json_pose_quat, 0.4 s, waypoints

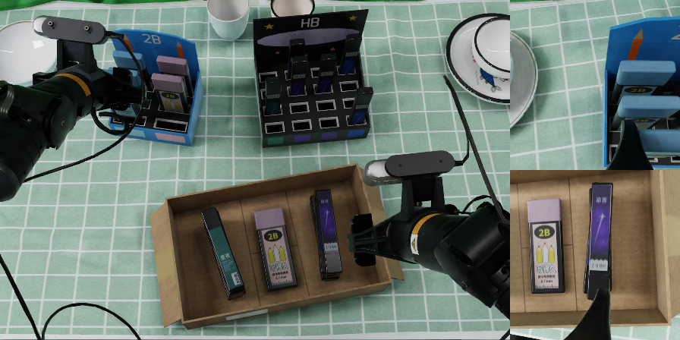R 214 -158 173, 34 15 -93, 16 -98 -10, 77. L 434 216 172, 67 -10 -74, -15 -99 0, 45. Camera 4 -2 851, 39 2 -92, 1 -100 -1
{"right": {"position": [0.214, -0.158, 0.173], "rotation": [0.064, -0.979, -0.071, -0.178], "gripper": 0.077}, "left": {"position": [0.434, 0.216, 0.172], "rotation": [0.028, 0.930, -0.069, 0.361], "gripper": 0.045}}

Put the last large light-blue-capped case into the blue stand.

{"right": {"gripper": 0.078}, "left": {"position": [0.434, 0.216, 0.162], "rotation": [0.026, 0.929, -0.072, 0.361], "gripper": 0.000}}
